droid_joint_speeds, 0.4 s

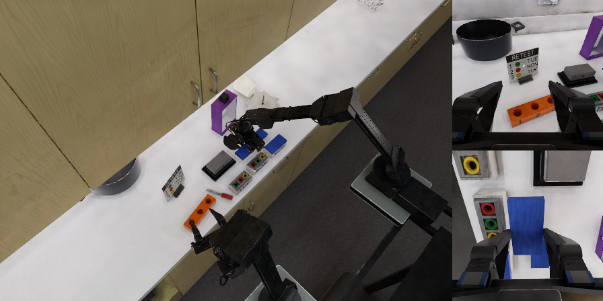R joints 24 46 -13 0 56 -68, 467 -99 77, 0 -1 -100, 100 2 0, 43. L joints 6 21 71 21 -83 1, 347 258 199, 95 -24 -21, -25 -97 1, 65. Camera 29 487 1264, 35 -37 -86, -71 -70 1

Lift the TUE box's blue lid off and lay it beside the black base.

[-0.03, 0.36, -0.32, 0.00, -0.04, -0.04, 0.49, 0.00, 0.00, 0.00, 0.00, 0.00, 0.00, 0.00]
